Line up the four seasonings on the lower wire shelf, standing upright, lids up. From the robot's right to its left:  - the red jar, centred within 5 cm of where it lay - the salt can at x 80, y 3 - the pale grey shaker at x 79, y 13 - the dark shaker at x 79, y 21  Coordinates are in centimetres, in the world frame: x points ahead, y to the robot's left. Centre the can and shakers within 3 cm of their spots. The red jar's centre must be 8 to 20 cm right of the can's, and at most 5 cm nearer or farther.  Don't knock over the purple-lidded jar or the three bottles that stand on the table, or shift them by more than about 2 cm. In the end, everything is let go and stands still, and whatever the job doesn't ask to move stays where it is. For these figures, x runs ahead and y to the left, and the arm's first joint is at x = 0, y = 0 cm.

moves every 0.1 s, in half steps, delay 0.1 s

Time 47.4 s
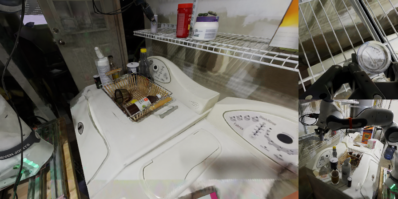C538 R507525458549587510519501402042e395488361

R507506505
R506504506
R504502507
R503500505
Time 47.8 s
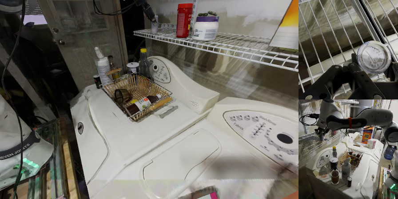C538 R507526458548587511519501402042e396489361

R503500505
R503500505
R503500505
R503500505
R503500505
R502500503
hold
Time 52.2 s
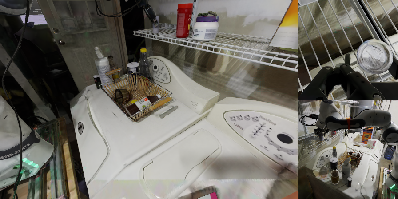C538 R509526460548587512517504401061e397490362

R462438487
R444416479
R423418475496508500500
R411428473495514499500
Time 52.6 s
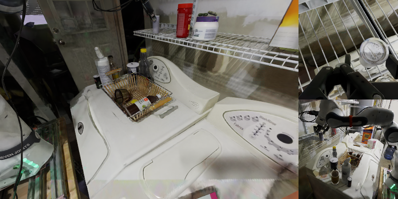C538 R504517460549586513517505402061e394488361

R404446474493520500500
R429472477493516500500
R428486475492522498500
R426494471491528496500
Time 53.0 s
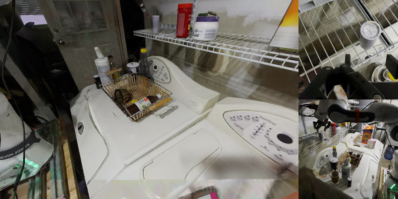C538 R491508460551586509509505401061e388484359

R413494469491534496500
R429496474493526495500
R427500473493528495528
R425508467493530495528
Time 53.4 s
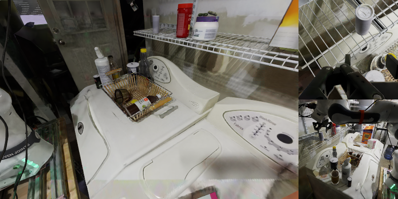C538 R479508460553585500495503400063e384483359

R415512466492536493526
R435510471493526495517
R437522472494528494508
R441536470493530492500
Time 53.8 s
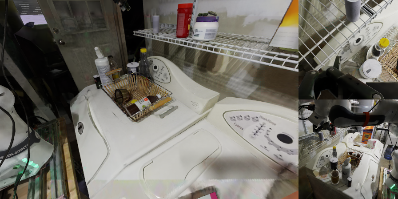C538 R468509459554584491481501402088e380482359

R434548466493536492500
R438564469491538492500
R447576473491538492500
R460580475492538491500
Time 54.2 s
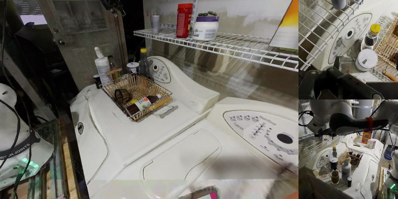C538 R457520456553582479462500407088e376483361

R480588477491538489500
R492592479491538489500
R501592481491538489500
R508592482490538487500
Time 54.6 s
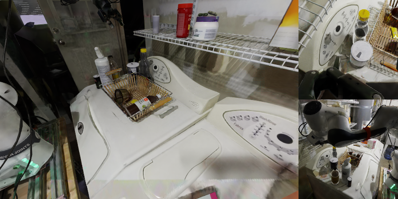C538 R454532455551580469448500415088e376485365

R513592483490540487500
R516586484491538489500
R523584487491540489500
R525584490492540491500
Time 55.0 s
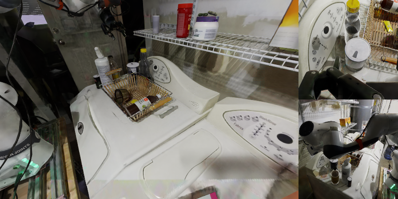C538 R455548452548576456432500427088e377492373

R527580494493540492500
R532582495493540492500
R533580497495540491500
R531576498495538491500
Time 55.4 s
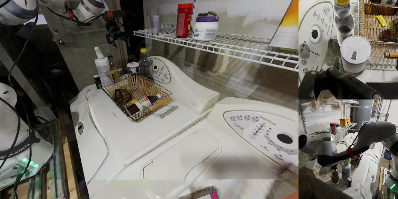C538 R458560451542574447421501439088e380500380

R523554500496528493500
R521544500497518495500
R518534499499510498500
R514528496497506499500
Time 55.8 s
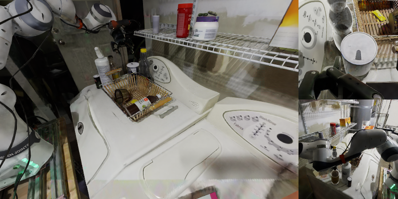C538 R461569451538572442415502448088e383509385

R515524494
R514522496
R515522498
R515522498
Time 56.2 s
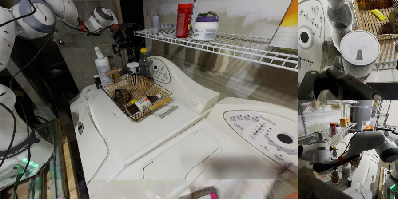C538 R462572450537571440414501449088e384510386

R516522500
R515524498
R515522498
R512516497
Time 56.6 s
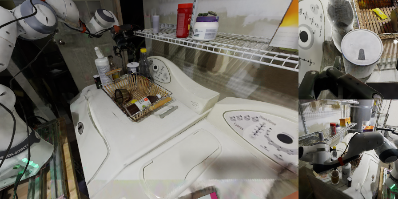C538 R463575449537571440414501449088e385511386

R508512498
R508508498
R506508499
R506508499
R506506499
R506506499
R506506499
R506506499
R515518482
R524530465
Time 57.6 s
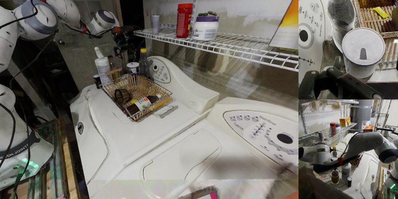C538 R464576450537571440414502449088e385511386

R524534458
R522528457
R513518462
R508512470
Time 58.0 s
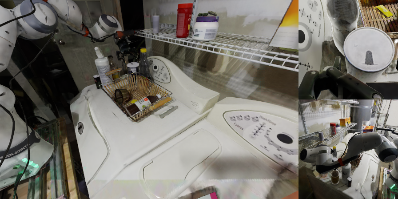C538 R468583445537571440414501449088e386510385

R506510474
R507510475
R507510475
R508512474
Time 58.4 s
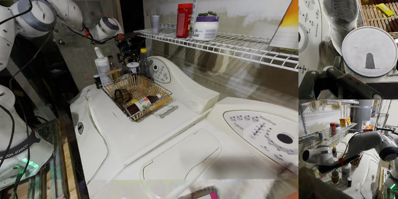C538 R468585444536571440414501450088e386509384

R509504479
R509502479
R510502481
R510500481
